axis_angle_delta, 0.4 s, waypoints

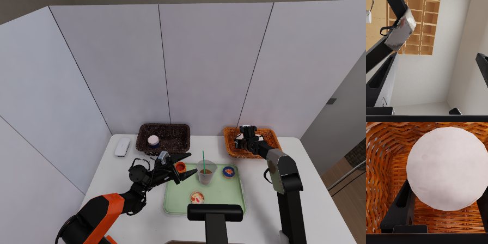R 568 -244 39, 68 -2 -73, -3 -100 0, 60. L 265 52 299, 31 -92 22, 13 27 95, 89. Camera -76 57 858, 70 4 -71, 4 -100 -2

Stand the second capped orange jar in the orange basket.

right position: 0.1 -0.1 -0.1; rotation: -0.32 0.24 0.92 0.3; gripper: 4.9
left position: 0.0 0.0 0.0; rotation: -0.37 0.81 -0.46 0.1; gripper: 9.0
